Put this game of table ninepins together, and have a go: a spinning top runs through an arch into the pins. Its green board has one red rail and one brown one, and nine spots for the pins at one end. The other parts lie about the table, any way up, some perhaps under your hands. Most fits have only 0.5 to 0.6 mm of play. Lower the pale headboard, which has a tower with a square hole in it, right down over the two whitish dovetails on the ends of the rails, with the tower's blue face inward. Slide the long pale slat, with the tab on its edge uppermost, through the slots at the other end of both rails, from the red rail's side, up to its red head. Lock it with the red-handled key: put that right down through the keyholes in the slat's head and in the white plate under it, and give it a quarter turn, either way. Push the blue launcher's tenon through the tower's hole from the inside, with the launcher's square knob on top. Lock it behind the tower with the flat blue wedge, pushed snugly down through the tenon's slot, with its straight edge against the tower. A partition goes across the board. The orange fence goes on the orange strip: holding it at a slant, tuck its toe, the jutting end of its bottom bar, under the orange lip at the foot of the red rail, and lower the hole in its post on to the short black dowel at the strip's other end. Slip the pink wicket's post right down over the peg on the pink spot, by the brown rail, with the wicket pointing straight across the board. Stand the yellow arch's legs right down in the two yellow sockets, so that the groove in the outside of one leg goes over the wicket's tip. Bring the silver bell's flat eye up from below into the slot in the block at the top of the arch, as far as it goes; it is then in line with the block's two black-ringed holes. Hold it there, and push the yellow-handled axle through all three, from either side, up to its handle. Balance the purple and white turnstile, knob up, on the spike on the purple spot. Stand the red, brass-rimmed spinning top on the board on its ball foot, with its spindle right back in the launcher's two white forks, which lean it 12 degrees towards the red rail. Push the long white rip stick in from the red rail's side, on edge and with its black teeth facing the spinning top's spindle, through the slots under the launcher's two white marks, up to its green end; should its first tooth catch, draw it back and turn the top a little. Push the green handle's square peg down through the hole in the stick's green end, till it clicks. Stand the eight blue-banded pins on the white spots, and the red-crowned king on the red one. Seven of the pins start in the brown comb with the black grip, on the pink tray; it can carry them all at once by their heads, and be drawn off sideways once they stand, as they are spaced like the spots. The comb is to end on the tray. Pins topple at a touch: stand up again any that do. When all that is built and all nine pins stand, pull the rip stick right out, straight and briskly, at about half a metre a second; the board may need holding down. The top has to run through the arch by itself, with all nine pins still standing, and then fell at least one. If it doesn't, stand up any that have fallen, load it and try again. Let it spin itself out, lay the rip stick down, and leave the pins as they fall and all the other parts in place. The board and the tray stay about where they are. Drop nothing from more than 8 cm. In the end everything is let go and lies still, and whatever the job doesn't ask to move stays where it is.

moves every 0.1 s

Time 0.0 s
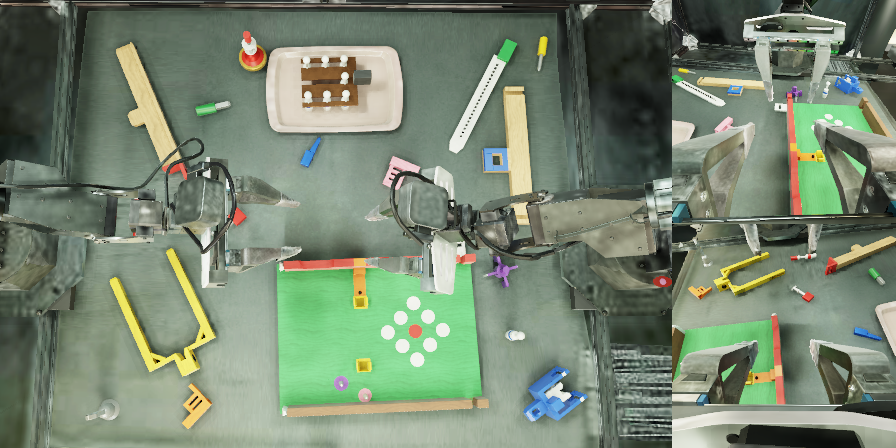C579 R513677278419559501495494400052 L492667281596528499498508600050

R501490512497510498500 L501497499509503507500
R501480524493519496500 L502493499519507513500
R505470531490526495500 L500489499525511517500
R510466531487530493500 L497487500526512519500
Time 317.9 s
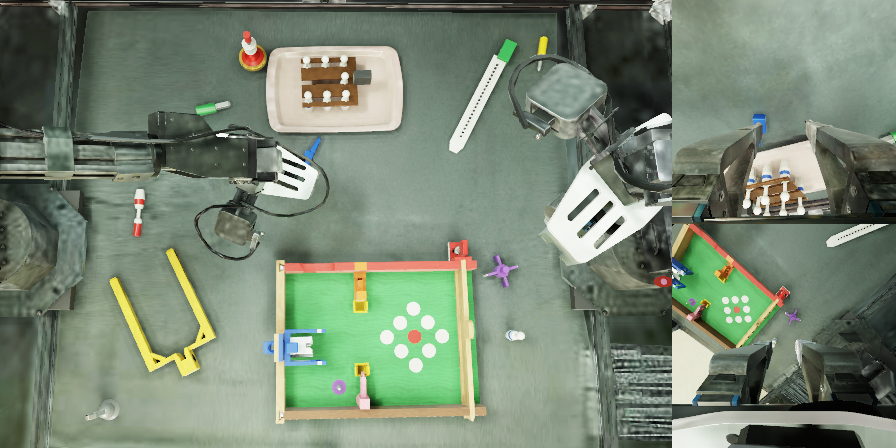C579 R561635277491600503422495437023 L482705311508597524593501463036

R528500504496537495500
R528501504496538494500
R525501502496539494500
R523501502496540493500
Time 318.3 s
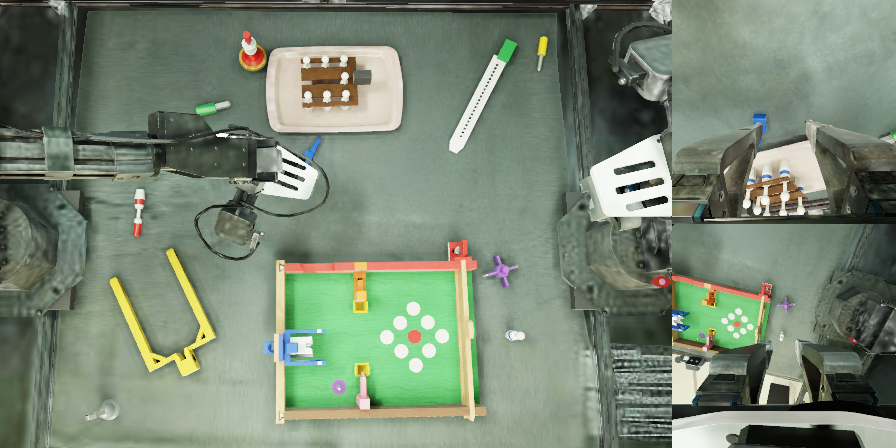C579 R571632278495600501402495483023 L482705311508597524593501463036

R513504502498525494500
R505506501499510495500
R499507501500502496500
R498507501500501496500
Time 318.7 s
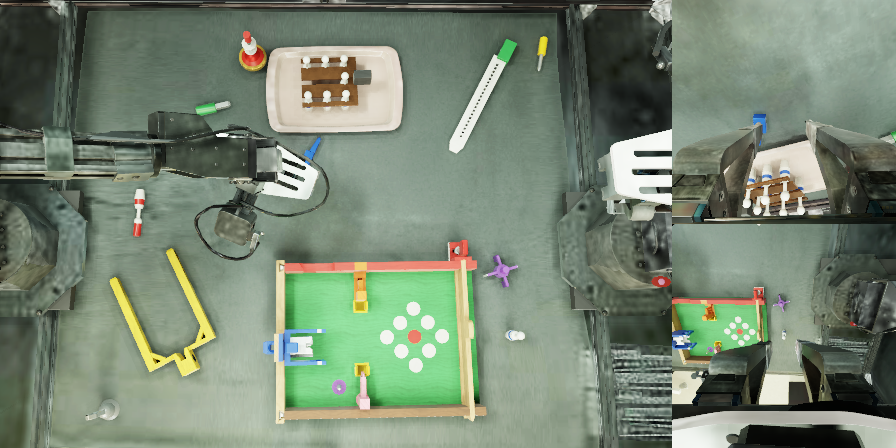C579 R574631279496600500400496497023 L482705311508597524593501463036

R497507501500501496500
R497507501500500496500
R497507501500500496500
R498505501
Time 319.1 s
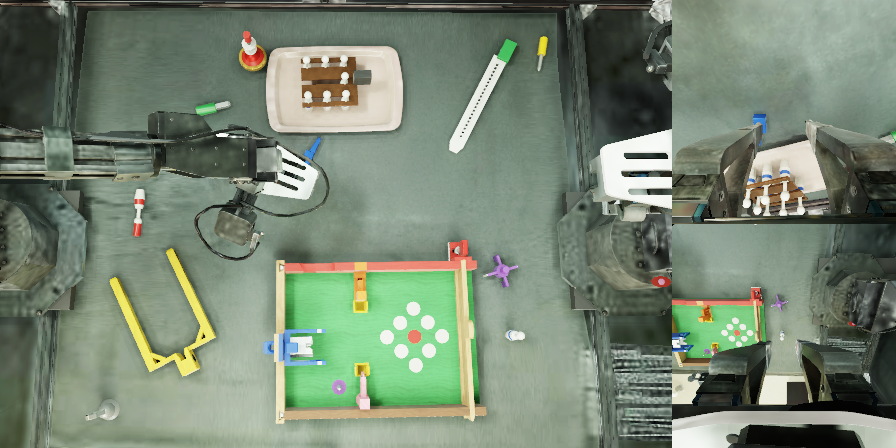C579 R573633279499600500400499498023 L482705311508597524593501463036

R499502500
hold
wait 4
L512497504500501499500
L523494508500501498500
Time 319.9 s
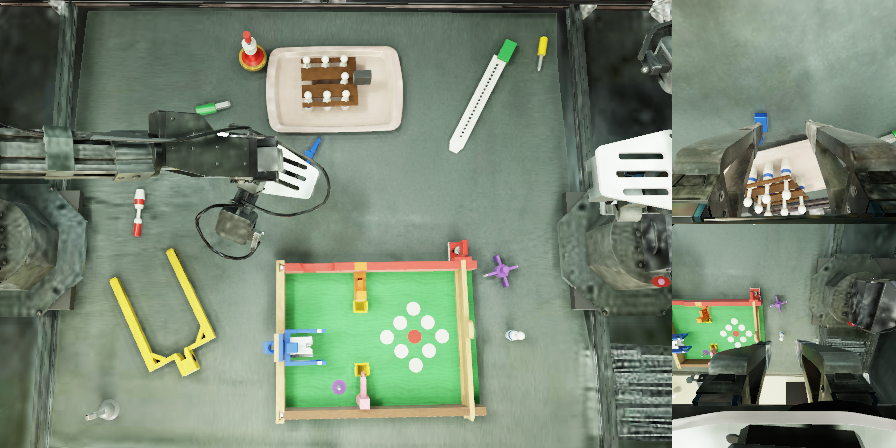C579 R573633279500600500400500498023 L484705311509597524593501463036

L529497511500502498500
L529502511
L522508508
L516512506500501499500
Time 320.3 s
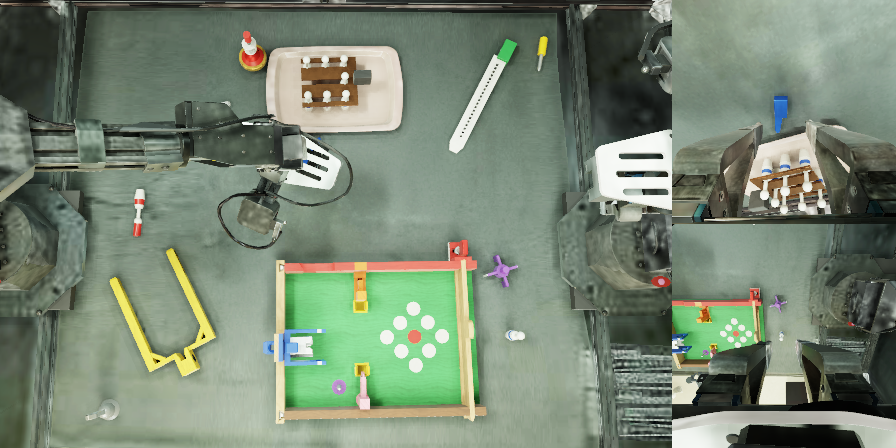C579 R573633279500600500400500498023 L491706314510597524592500461036

L507515503500501500500
L503514502
L500512501499501501500
L499509501
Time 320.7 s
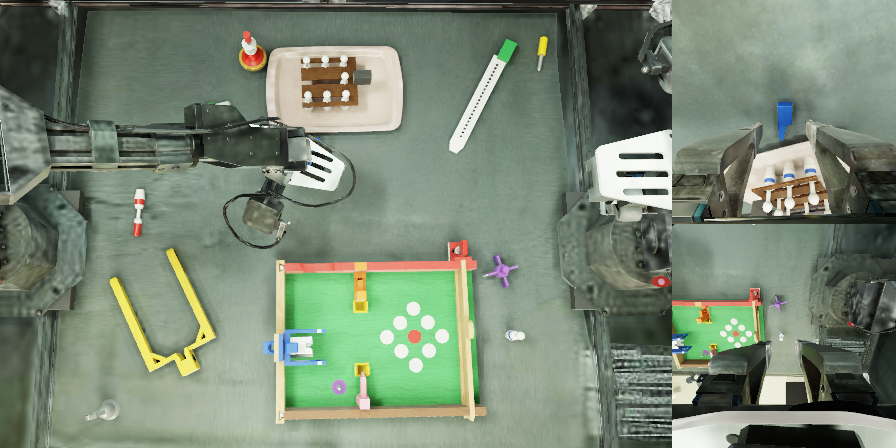C579 R573633279500600500400500498023 L492709315510597524592500460036

L499507501
L500505501
L499505500
L499505500
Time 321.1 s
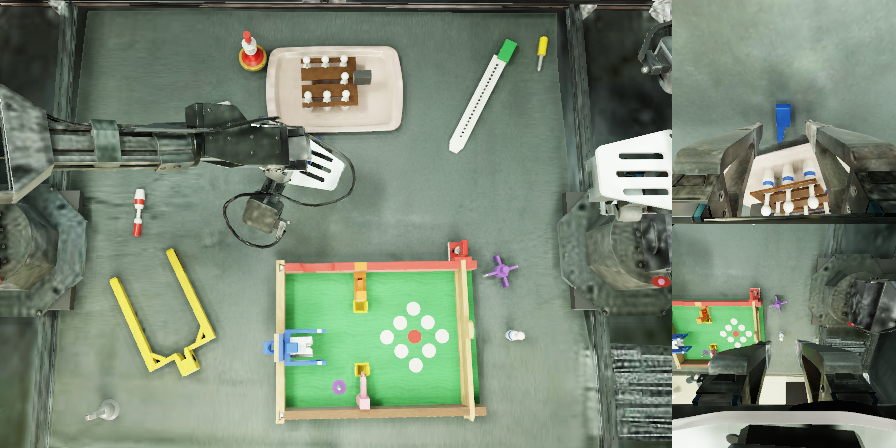C579 R573633279500600500400500498023 L492710315510597523592500460036

L500504500
L500503500
hold
L500504501
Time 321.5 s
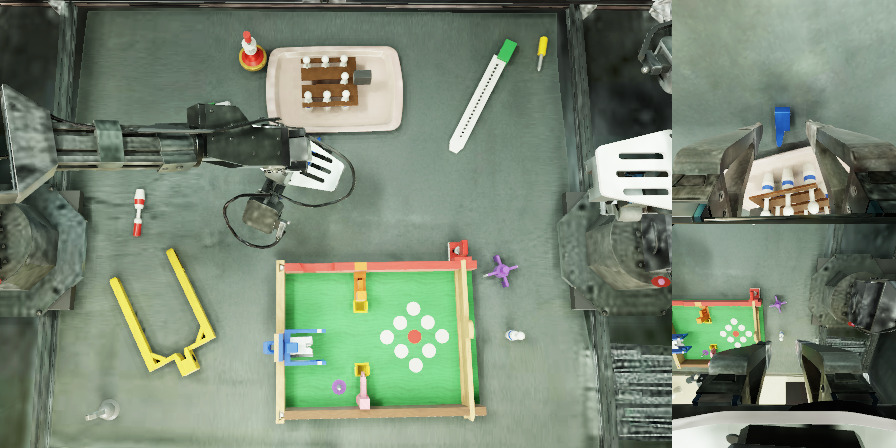C579 R573633279500600500400500498023 L492711315509597523592501460036

L501505501
L500507501
L500508501
L500508501
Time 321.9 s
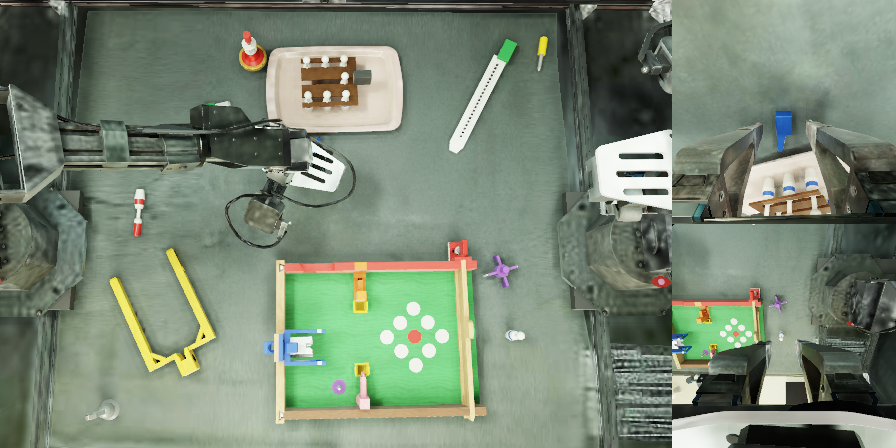C579 R573633279500600500400500498023 L492714315509597523592501460036

L499508501
L499504500
hold
hold
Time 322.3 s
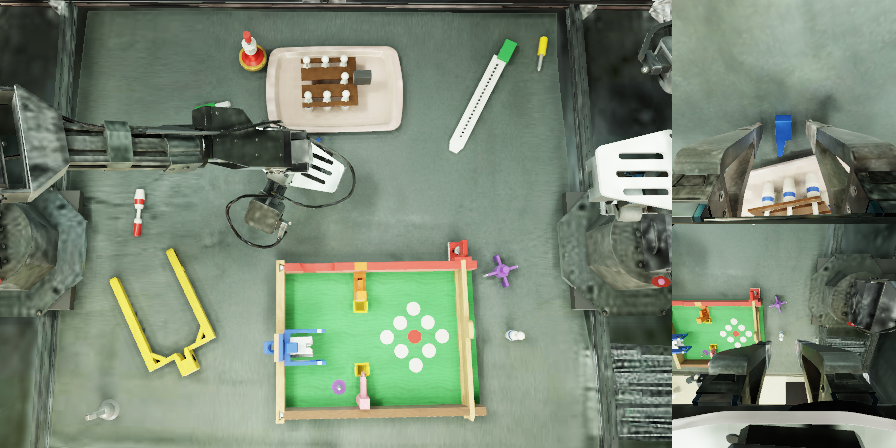C579 R573633279500600500400500498023 L492715315509597523591501459036

hold
L500501500
L500502500
L500503500
L500503500
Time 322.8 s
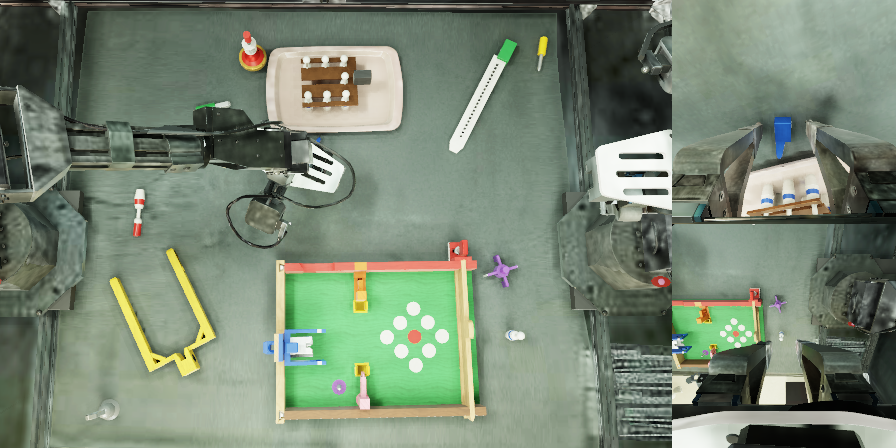C579 R573633279500600500400500498023 L492715316509597523592501460036

L500503500
L500500500
L500500500
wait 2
L501500500500500500463
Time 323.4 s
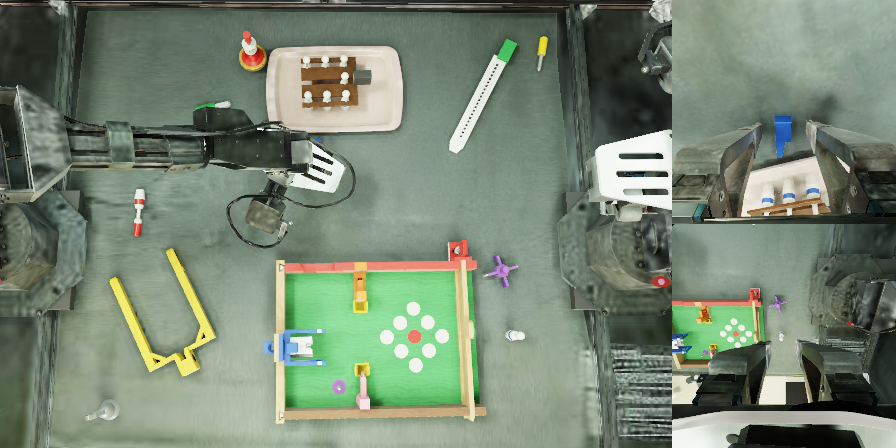C579 R573633279500600500400500498023 L492715316509597523592501460030

L501500500500500500463
L501500499500500499477
L501500499500500499487
L501500499500500500487
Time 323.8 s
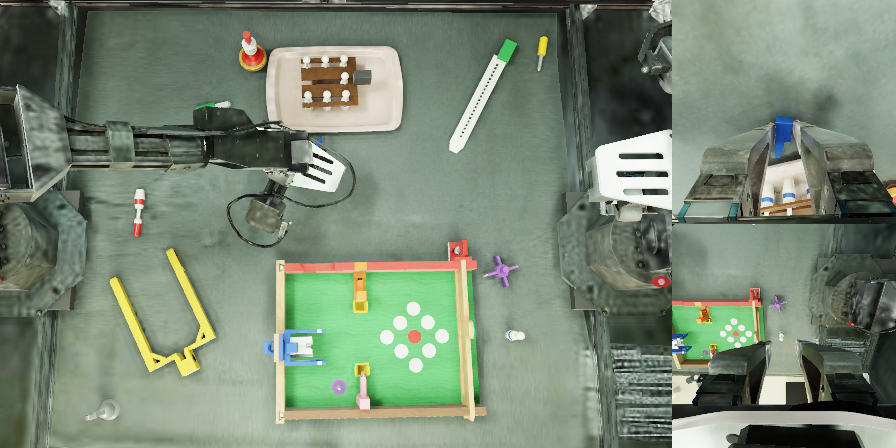C579 R573633279500600500400500498023 L492715316510597524592501460014

L500500499500500500487
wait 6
L504480500500500498490
L508459501500500496490
L503452487495498498490
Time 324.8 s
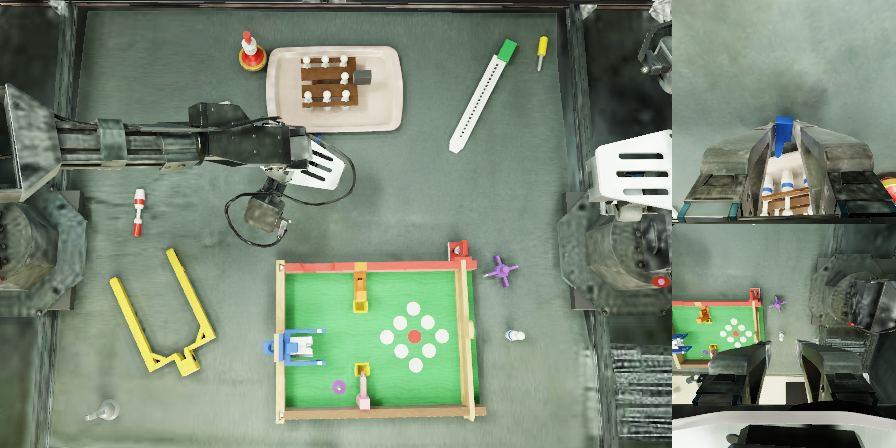C579 R573633279500600500400500498023 L492710315509597522592500461014

L496455473489496500490
L486471464485495503490
L483482462484495504490
L485489470487496504490
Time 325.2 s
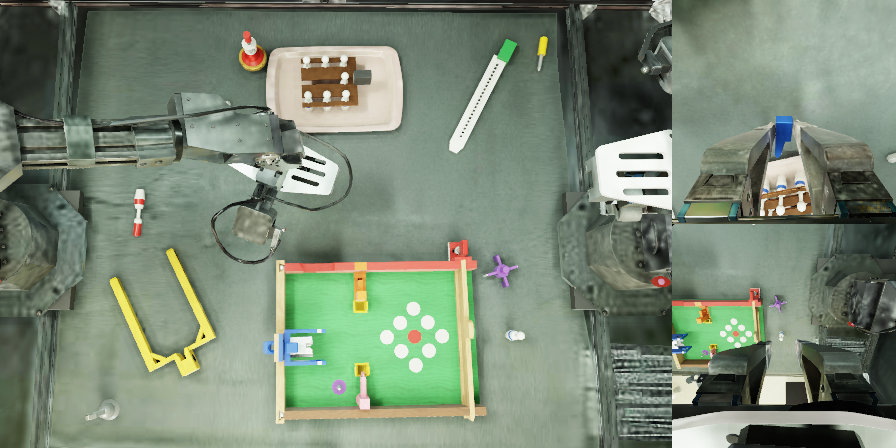C579 R573633279500600500400500498023 L487702304504600506595498468014

L484491468486496504490
L484491464483496504490
L489492471487498503490
L489491470486498503490
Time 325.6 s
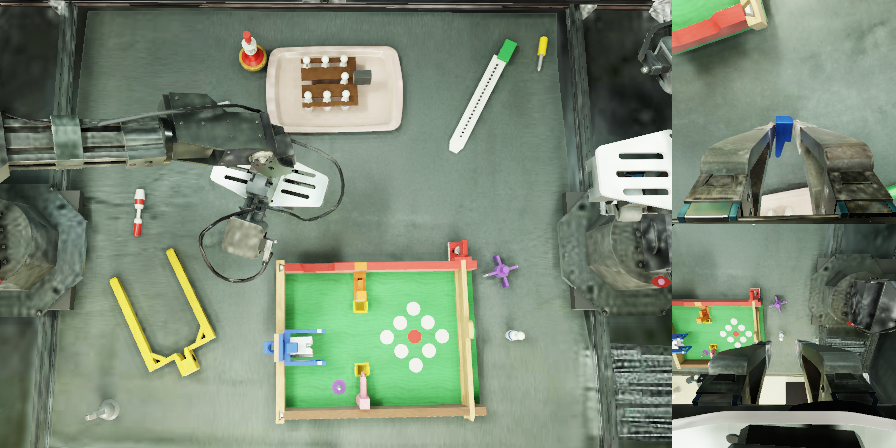C579 R573633279500600500400500498023 L483700294499599489596498474013

L487489464484497504490
L490490471487497503490
L490488469486498503490
L488487465484497503490
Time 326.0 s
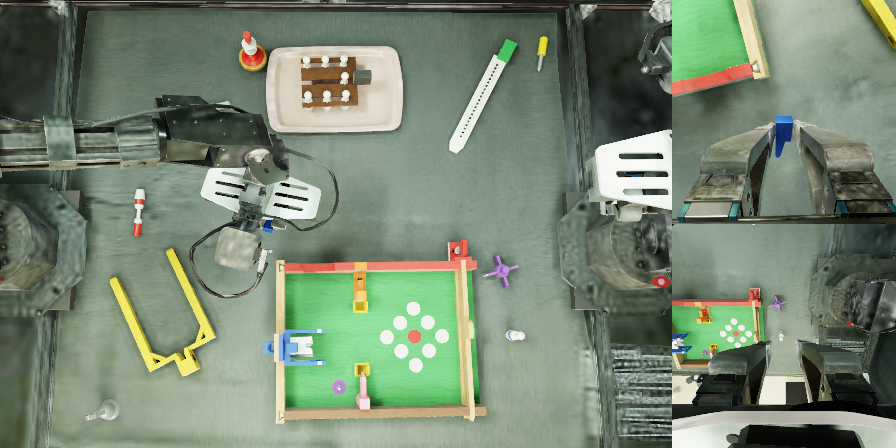C579 R573633279500600500400500498023 L479698283495596472598499479013

L490489471487498502490
L491487470486498502490
L490485465482498503490
L492487472486499502490
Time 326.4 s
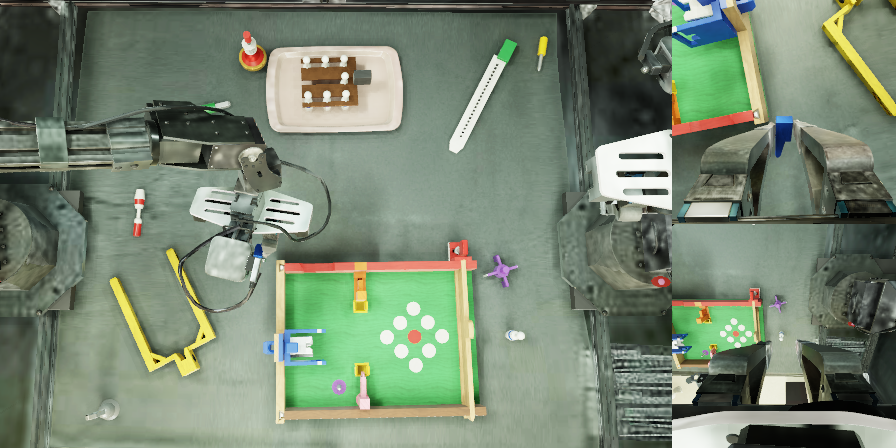C579 R573633279500600500400500498023 L476694273493589455598499483013

L492486471485498502490
L492482466482498503490
L494485474486499502490
L494483473485499502490
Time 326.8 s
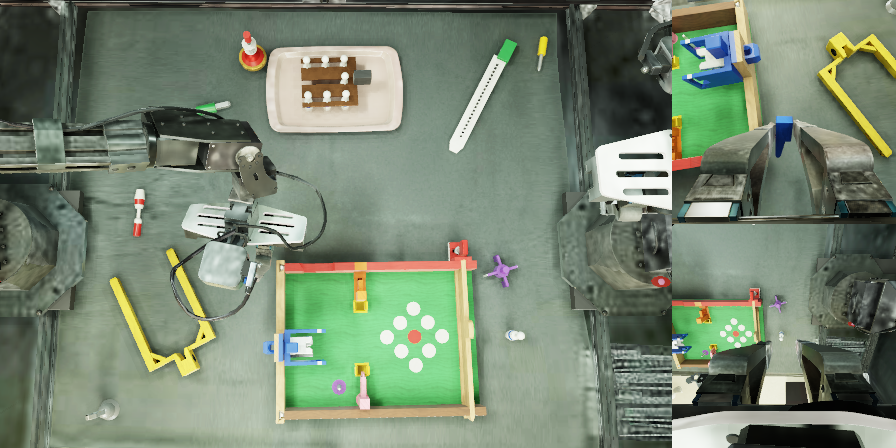C579 R573633279500600500400500498023 L474690264492579440599500486013

L493480469482498502490
L493475465479497502490
L494473465478497502490
L495476467477496503490
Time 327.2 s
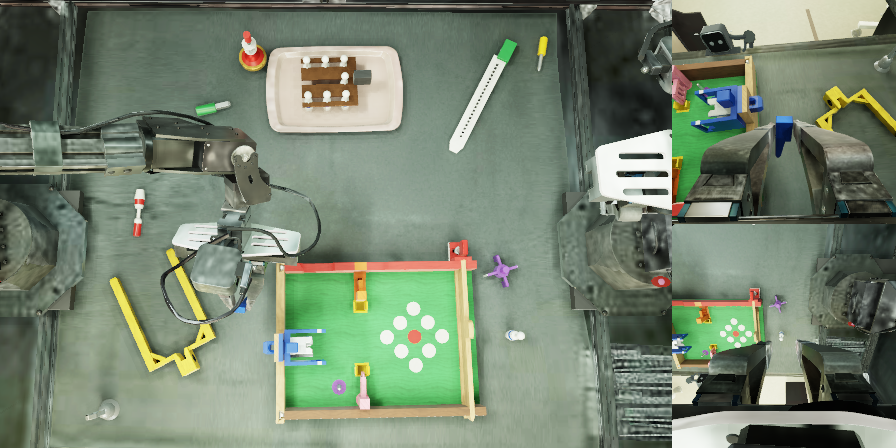C579 R573633279500600500400500498023 L472683253492563422600500490013

L497479470476496504490
L499480473476495503490
L500480475477495502490
L502489480479494502490
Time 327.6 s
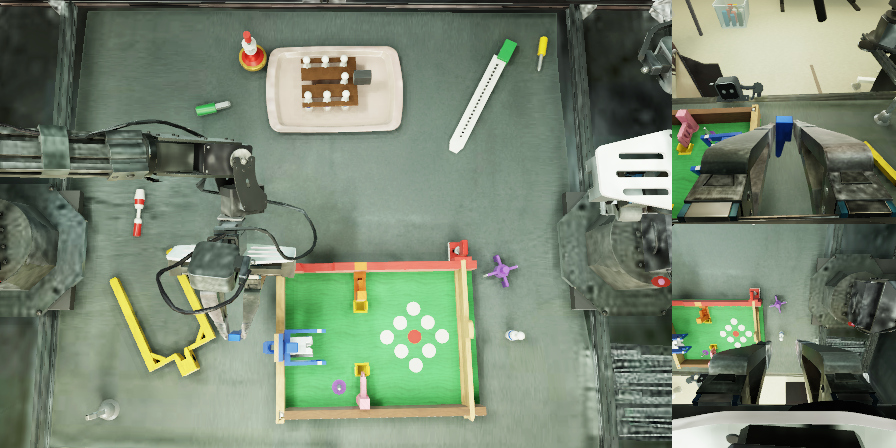C579 R573633279500600500400500498023 L472677245496540408600501496013

L503498485481494501490
L502503490487496501490
L501504495493498500490
L501505498497499500490
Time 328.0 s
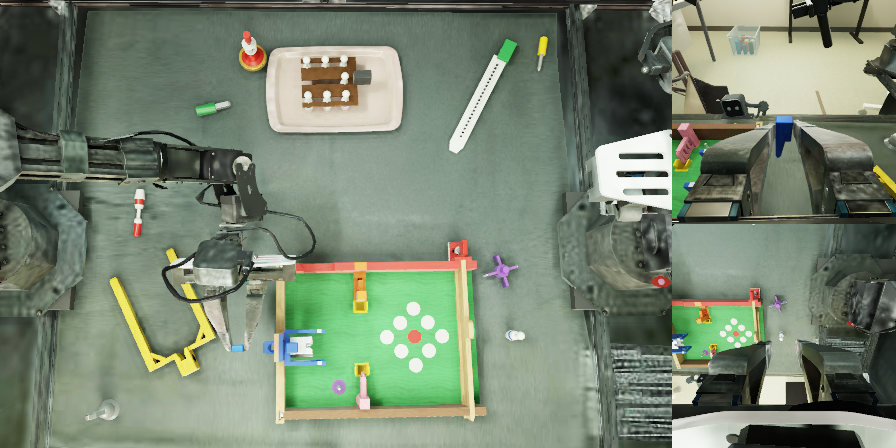C579 R573633279500600500400500498023 L473677242499527404600501500013

L500507498
L500508499
L500508499
L500506499498500499490
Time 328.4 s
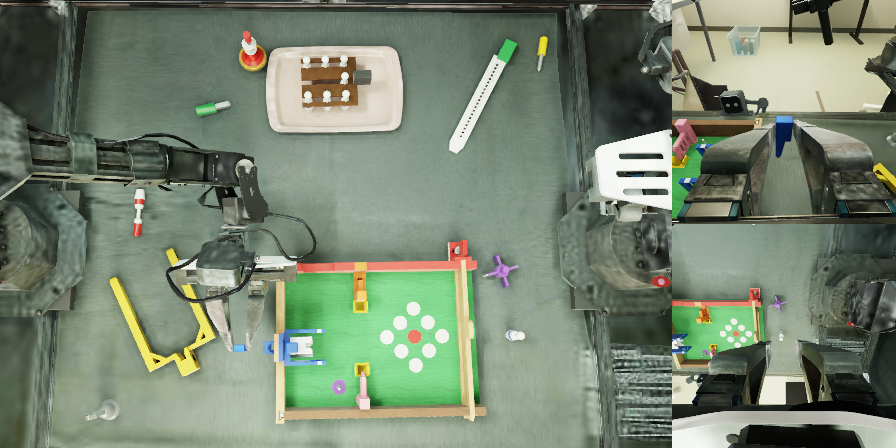C579 R573633279500600500400500498023 L473680242499527404600501500013

L499503499
hold
hold
hold
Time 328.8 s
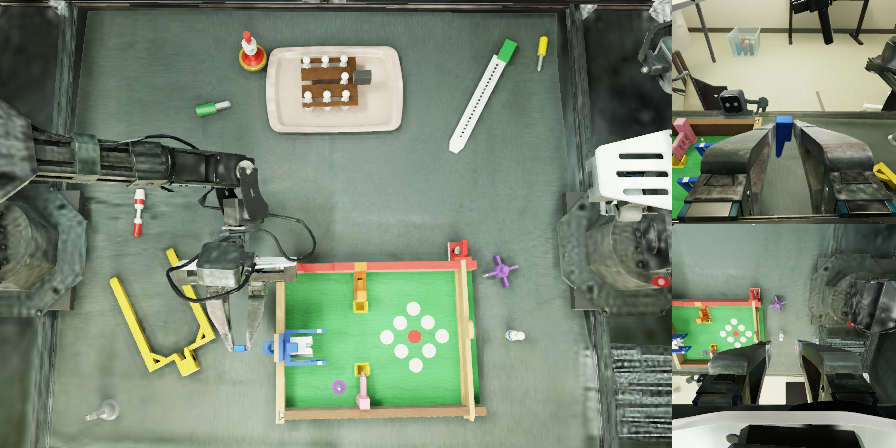C579 R573633279500600500400500498023 L473681241500526404600501500013

hold
hold
hold
hold
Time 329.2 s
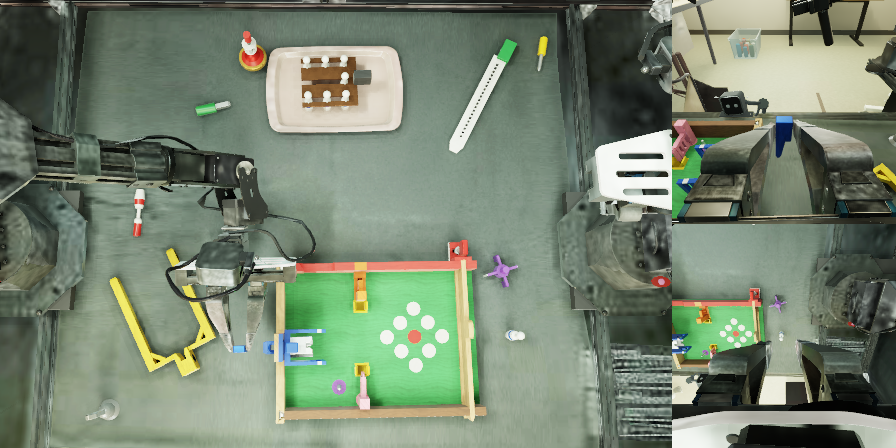C579 R573633279500600500400500498023 L473681241500525403600501500013

hold
L507500499
L512500500500500499490
L514498500
L513498499
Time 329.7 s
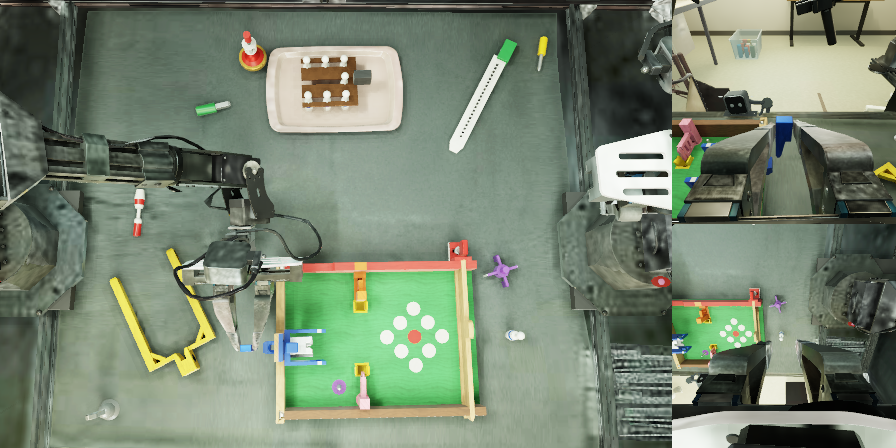C579 R573633279500600500400500498023 L475682242500525403600500500013

L512498499
L512498499
L509498499
L509499498
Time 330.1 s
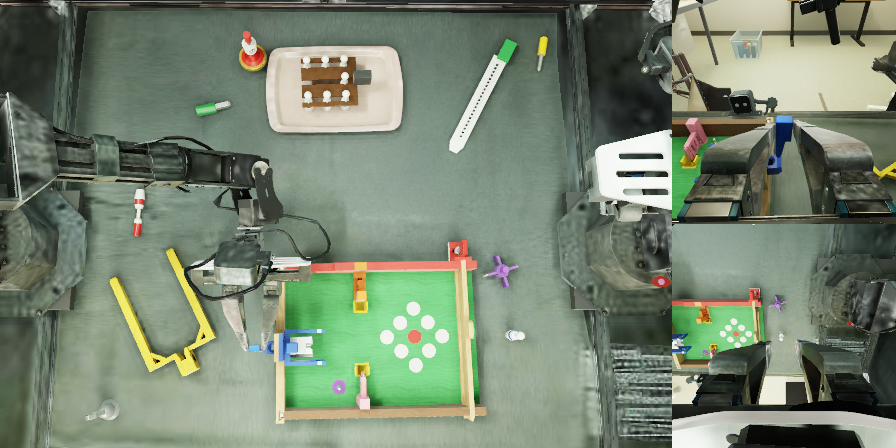C579 R573633279500600500400500498023 L478682241500525403600500500013

L509501498500501501490
L509502499
L507500499
L505498500
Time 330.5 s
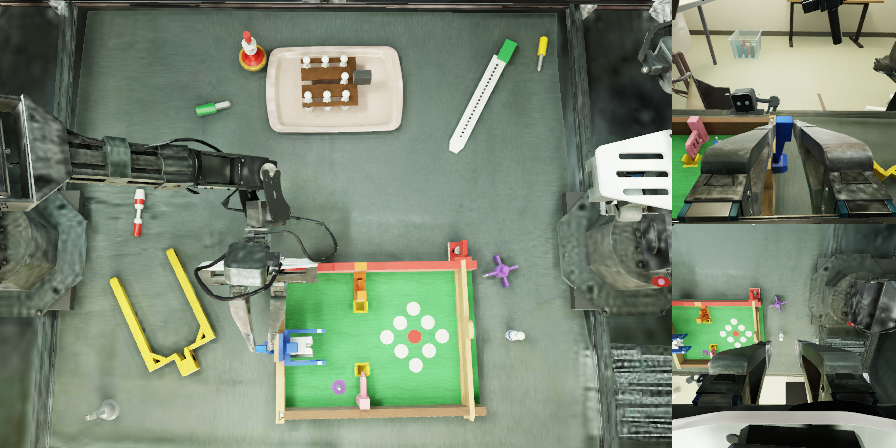C579 R573633279500600500400500498023 L479683241499525403600502499013

L504497499
L504497499
L503497499
L503497499
L502498500
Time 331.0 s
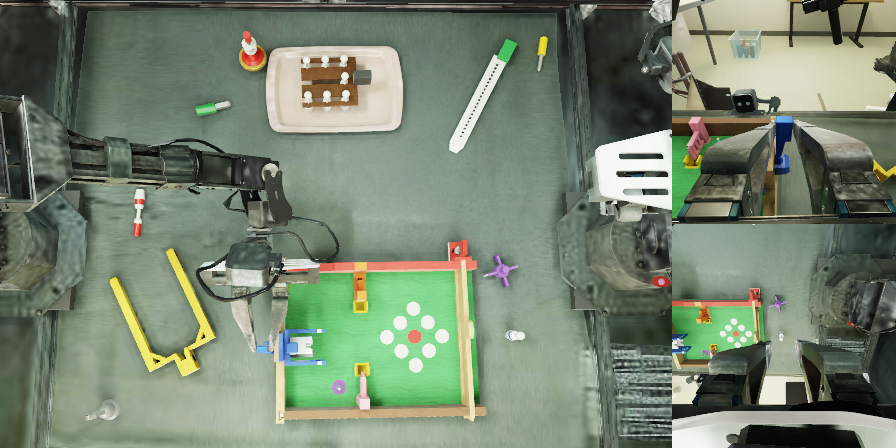C579 R573633279500600500400500498023 L480683241499525403600501499013

L502498500
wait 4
L499502500
L499506500
L500507500
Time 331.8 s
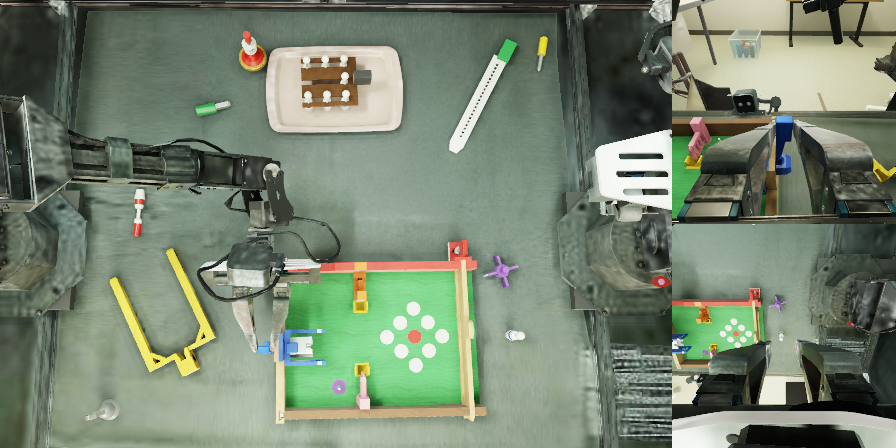C579 R573633279500600500400500498023 L480683241499525403600501499013

L500509500
L500507500
L500504500
L500503500
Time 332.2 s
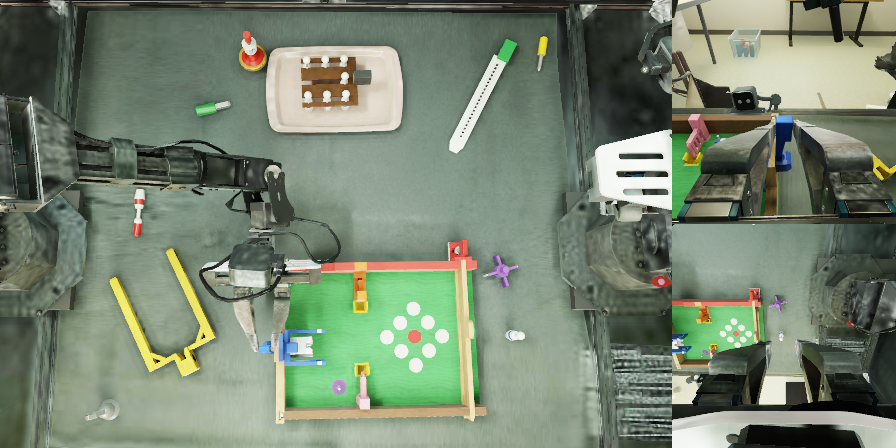C579 R573633279500600500400500498023 L480685241499525403600502499013

L500503500
L500503500
L500503500
L500503500
L499502500
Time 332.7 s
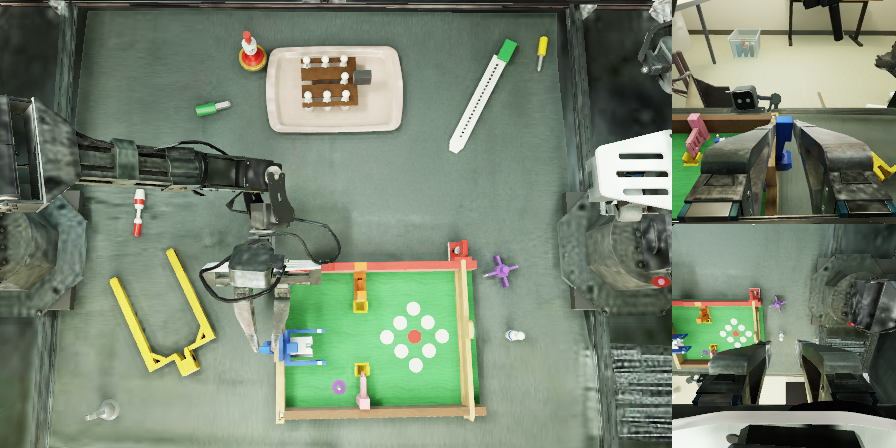C579 R573633279500600500400500498023 L480685241499525403600501499013

L499502501
L499502501
hold
hold
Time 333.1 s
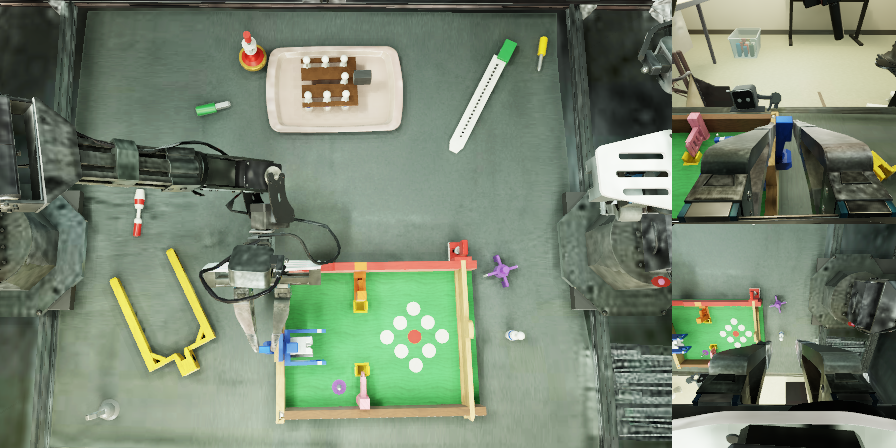C579 R573633279500600500400500498023 L480686241499525403600501499013

L499502500
L499504500
L499505500
L500506500
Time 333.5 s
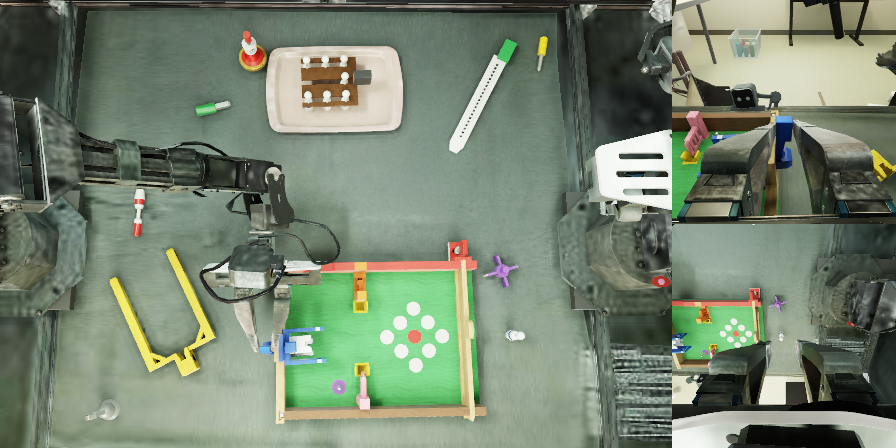C579 R573633279500600500400500498023 L480686241499525403600501499013

L500506500
L499508500
L499509500
L499507500
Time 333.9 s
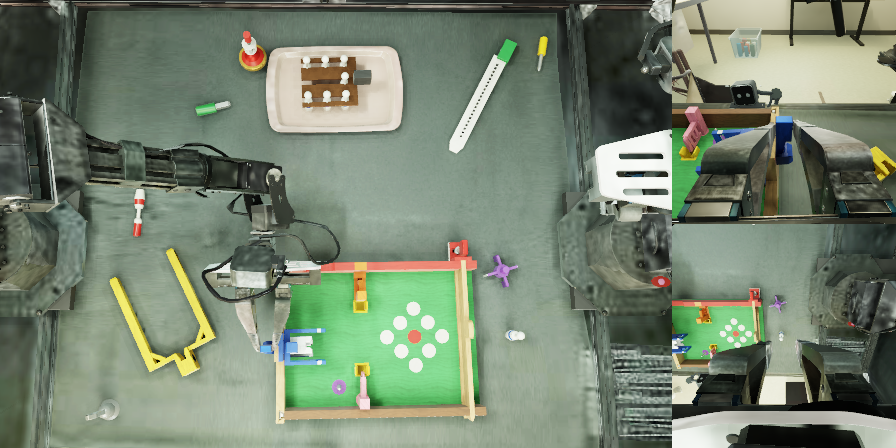C579 R573633279500600500400500498023 L481689241499525403600501499013

L499505500
L500502500
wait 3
L499503500
L499505500
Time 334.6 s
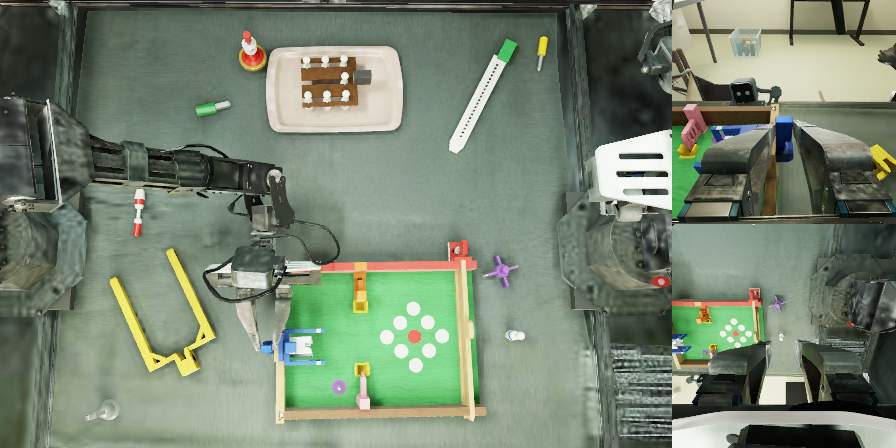C579 R573633279500600500400500498022 L480690241499525403600501499013

L499507501501500501490
L498508501
L498507501
L498509501502500501490
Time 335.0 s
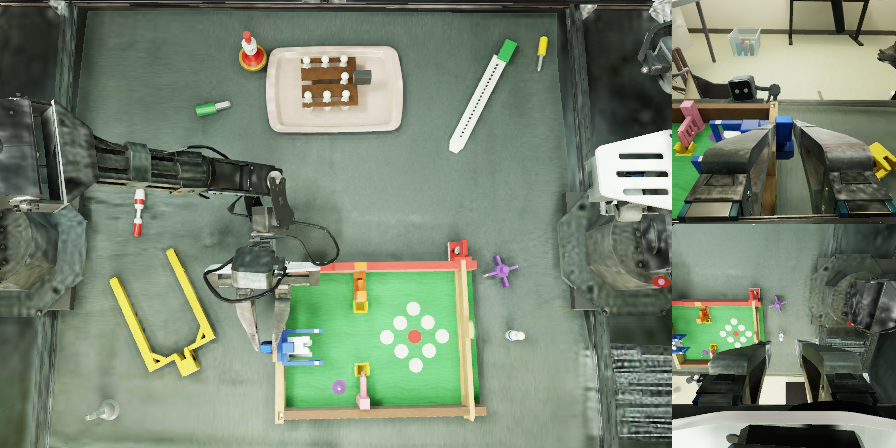C579 R573633279500600500400500498022 L480691241499525403600502499013

L498511501
L498513502503500501490
L498513502503500501490
L498513502504500501490
L498515502504500502490
L498515502504500502490
L498514502504500502490
L498514502504500502490
L498514502504500502490
L498514503504500502490
L498514502504500502490
L498514502504500502490
L498514502504500502490
L498510501502500501490
L498505501
L499502501501500501490
L499501500500500500490
L499501500500500500514
L498501500501500501509
L498501500501500501506
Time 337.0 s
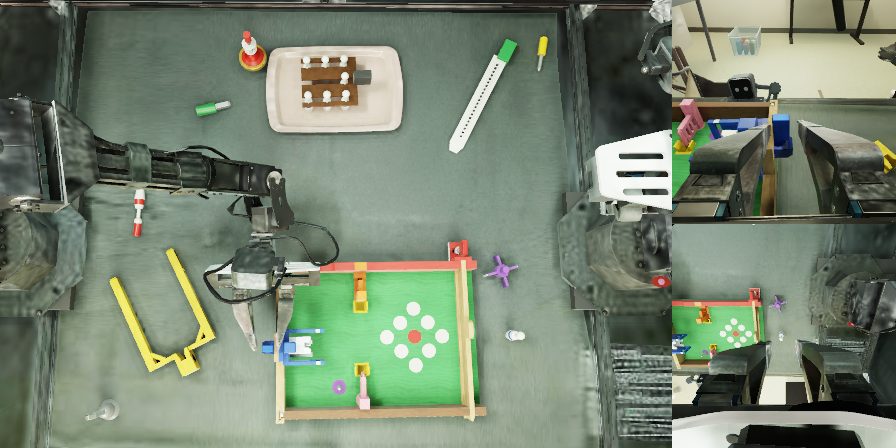C579 R573633279500600500400500498022 L480691241499525403600501499022

hold
hold
hold
hold
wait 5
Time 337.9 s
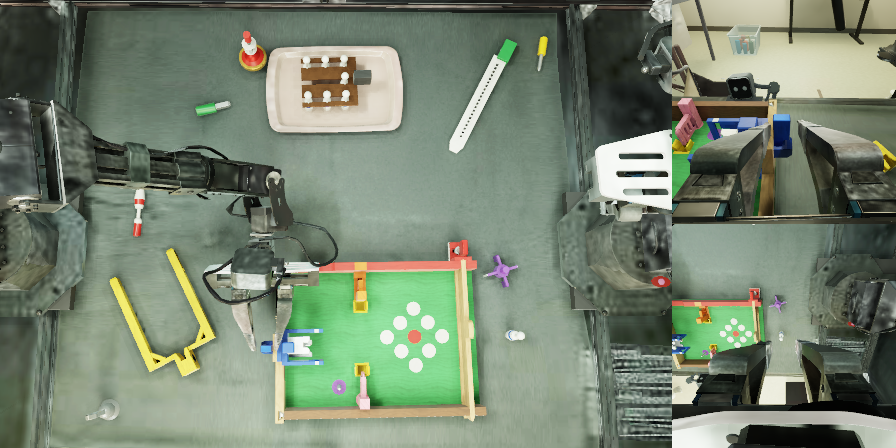C579 R573633279500600500400500498022 L480692241499526403600502499022

R494514496503499497511 L504484510500500497500
R489528492507497493511 L508469519500500495500
R488545486513495491506 L497455521505505494500
R489554483517494491500 L486450520510510495500
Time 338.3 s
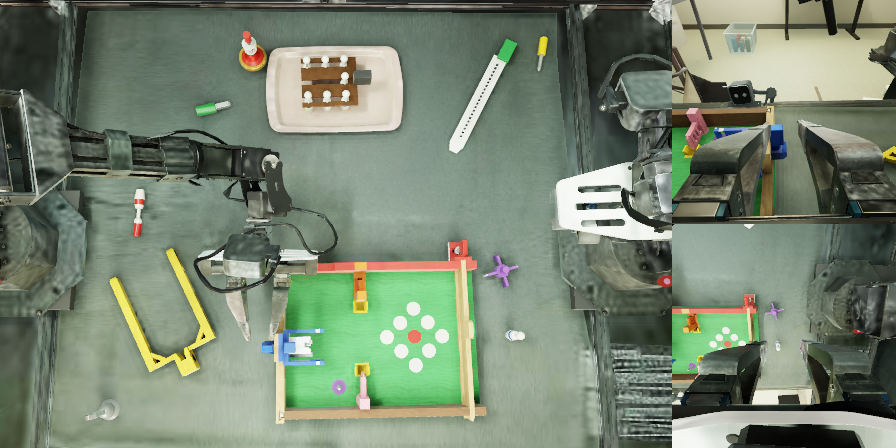C579 R570644276508599511400508496032 L478682245495530405600500495022

R492559482521491494500 L471450513516516496500
R495561483523489497500 L462453508521519496500
R499562485525486502500 L458456511526517496500
R501562486526483504500 L457457514529516495500
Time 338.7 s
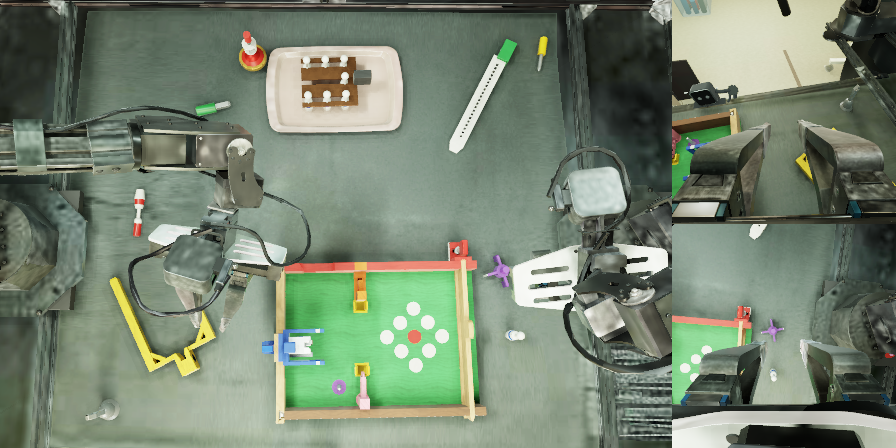C579 R569666269507592539402513487032 L463667249478554419597504476022

R503561488526478509500 L459460521531511494500
R504561490524474512500 L461461526532508494500
R504559494520470514500 L463462530533503493500
R504557497517469513500 L464462532533500492500
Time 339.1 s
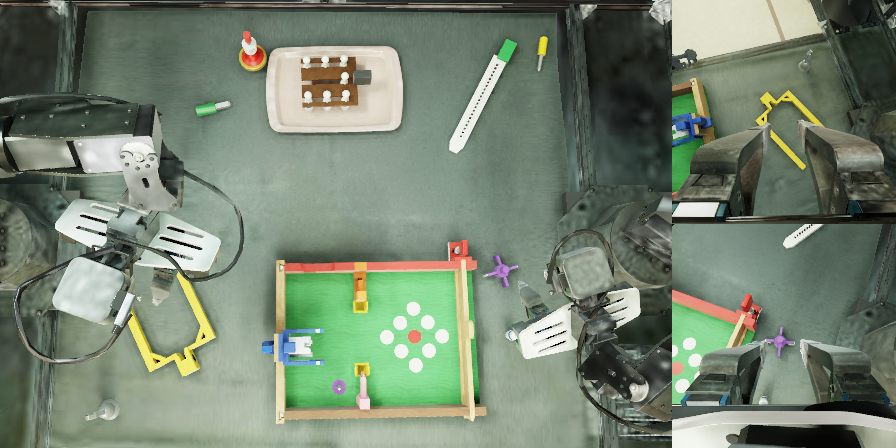C579 R571688266479576561408506461032 L447654258476583449596510472022

R499548505510479510500 L466462535532496490500
R495540512504490506500 L468462536530493489500
R495523512501497503500 L470463536527490488500
R498510508 L470464535525488488500
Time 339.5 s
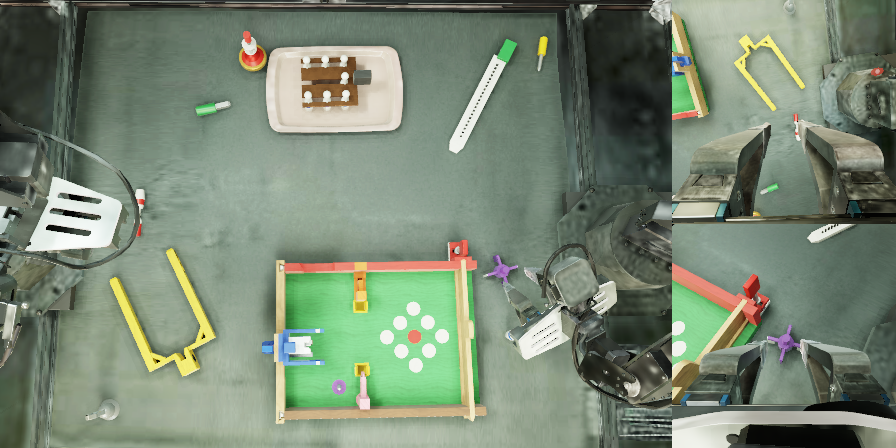C579 R569701268465571561414502449032 L434641270491598481599506486022

R500502505 L475472532521487491500
R501500504 L479479529518487494500
R501500504 L490488518511492497500
R501499503 L500494508505497499500
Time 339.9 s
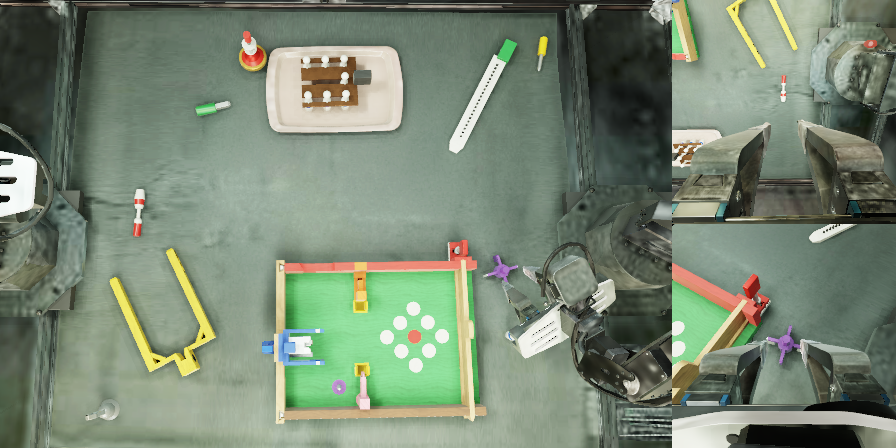C579 R569701268464571561414502448032 L425635279499600499600501500022

R501499502 L505498502
L506498500
L506498500
L507498500
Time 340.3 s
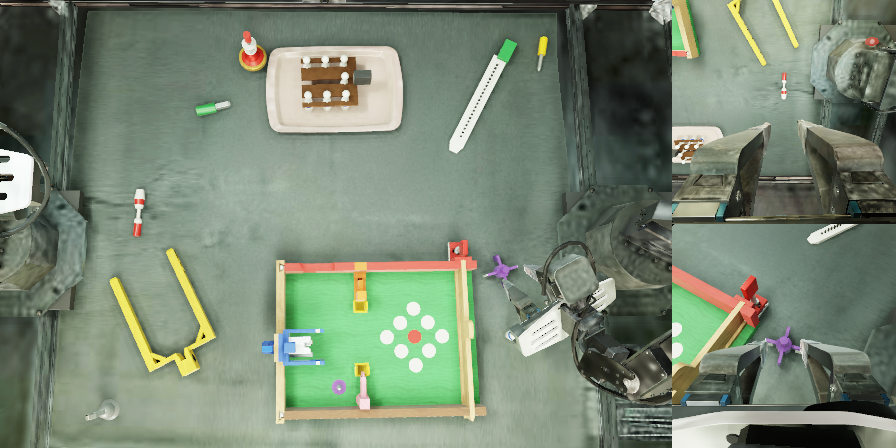C579 R570701269464570562414502449032 L425634279500600500600500500022

L505500499
L504500500
L502500500
hold
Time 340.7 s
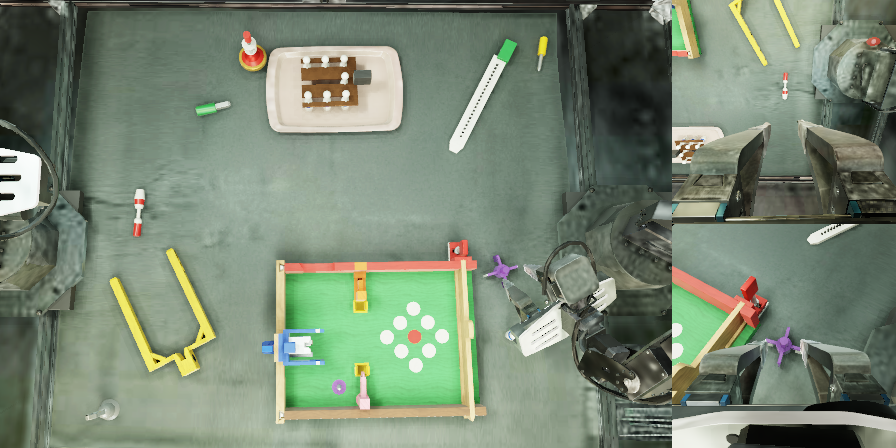C579 R570701269464570562414502449032 L426634279499600500600501500022

hold
hold
R499505502
R498509504
R498512504
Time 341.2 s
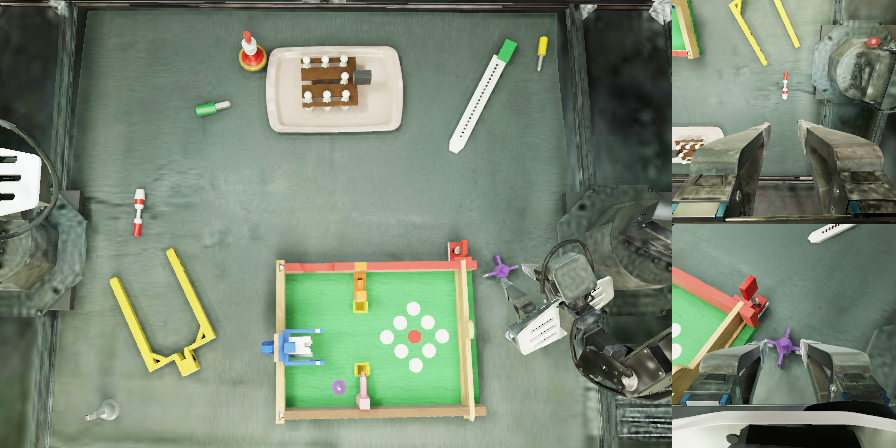C579 R569702269464570561414501448032 L426634279499600500600501500022

R498512504
R498511503
R498510503
R498509503
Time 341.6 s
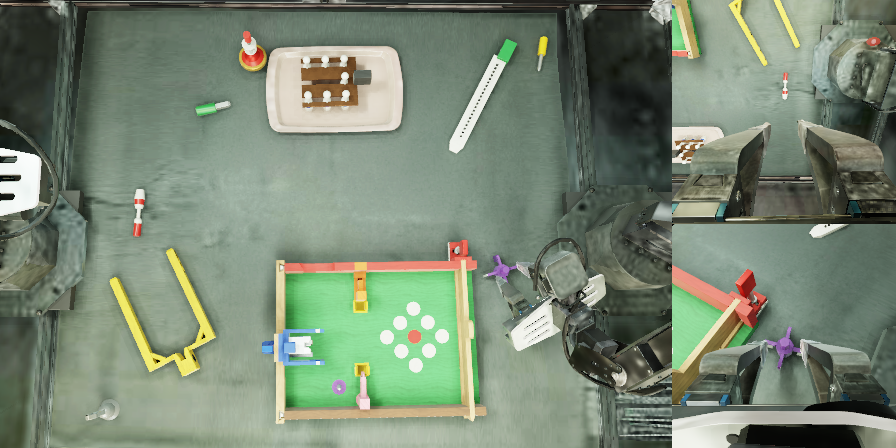C579 R568706270464570561414501448032 L426634279499600500600501500022

R498509503
R499508502
R499506502
R500503501
